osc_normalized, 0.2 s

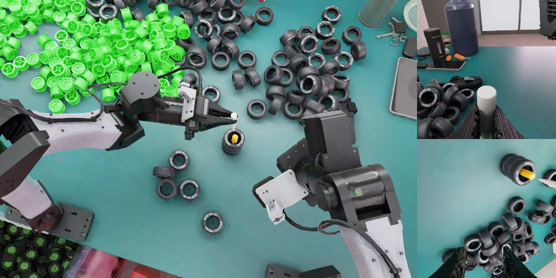R 210 -182 217, 29 23 -93, 55 76 36, 31. L 284 -46 185, 16 -99 -6, -98 -15 -8, 11. Camera 9 -75 936, 28 8 -96, 27 -96 0

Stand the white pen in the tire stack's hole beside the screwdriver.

[0.000, 0.000, 0.000, 0.000, 0.000, 0.000, 0.33, 0.005, 0.001, -0.028, 0.015, 0.015, 0.000, 1.00]
